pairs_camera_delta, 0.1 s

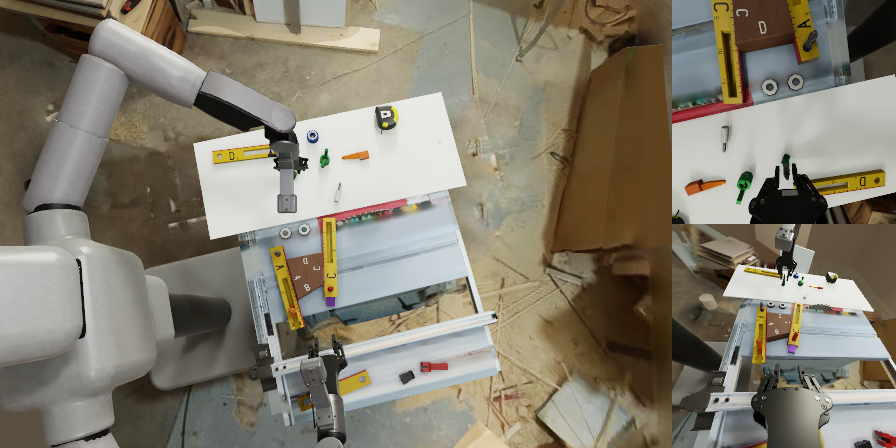R -24 276 995, -7 -65 76, 98 -20 -8, 33. L -115 -142 1143, -1 19 98, -100 2 -1, 22. Camera 1135, 0 -19 -98

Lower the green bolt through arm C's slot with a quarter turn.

R: position x=+0 y=+0 z=+0 grip=+1 | L: position x=-1 y=+1 z=+5 rotation rx=+0.0 ry=-0.1 rz=+0.1 grip=+1
